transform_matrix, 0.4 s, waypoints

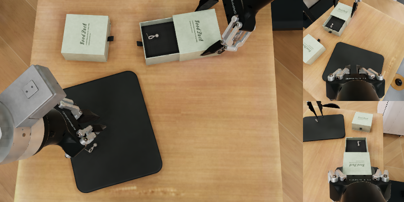R 629 -41 490, -12 56 -82, 98 22 0, 78. L 447 123 520, 27 -33 -91, -78 -62 0, 18. Camera 303 2 1160, 28 6 -96, 6 -100 -4
right matrix: -0.183 0.975 -0.123 0.629 0.800 0.220 0.558 -0.041 0.572 0.003 -0.820 0.490; gripper: 0.078
left matrix: 0.565 -0.781 0.266 0.447 -0.708 -0.625 -0.329 0.123 0.423 -0.002 -0.906 0.520; gripper: 0.018

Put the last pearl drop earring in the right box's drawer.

right matrix: -0.182 0.976 -0.123 0.629 0.800 0.220 0.558 -0.041 0.572 0.003 -0.820 0.490; gripper: 0.071
left matrix: 0.614 -0.734 0.292 0.406 -0.663 -0.680 -0.315 0.143 0.429 0.000 -0.903 0.513; gripper: 0.019
